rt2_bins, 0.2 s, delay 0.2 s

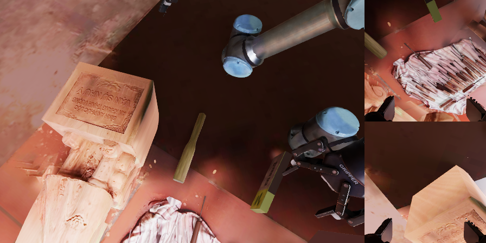R 373 -312 422, 50 -1 -87, 0 100 -1, 88. L 371 315 426, 50 1 -87, 0 100 1, 88. Camera 592 224 878, -19 -33 -92, -86 51 0

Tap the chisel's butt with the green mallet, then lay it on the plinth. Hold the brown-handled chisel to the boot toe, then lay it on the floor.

0 141 148 109 129 134 142 0 128 128 128 128 128 128 0
